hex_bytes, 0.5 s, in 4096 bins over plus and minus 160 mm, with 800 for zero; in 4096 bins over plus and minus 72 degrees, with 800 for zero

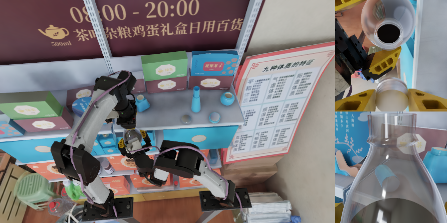R -189 810 423, -41 -5 91, 91 -12 40, 86. L -165 691 429, 12 99 6, -1 -6 100, 27. Camera 867, -2 82 57, 100 3 0

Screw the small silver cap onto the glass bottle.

7FC8017FF8008008008658027F98058047FB7FBFFF
